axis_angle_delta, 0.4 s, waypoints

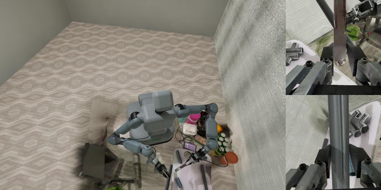R 471 -16 427, 81 49 -33, 8 -64 -76, 28. L 415 163 494, 30 -89 -34, -95 -32 2, 19. Camera 649 -289 1915, -61 13 -78, 21 98 0

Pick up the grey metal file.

right position: 0.0 -0.3 -0.1; rotation: 0.80 0.49 -0.33 50.9; gripper: 0.0
left position: 0.3 -1.0 -0.2; rotation: 0.36 -0.89 -0.29 15.9; gripper: 0.0
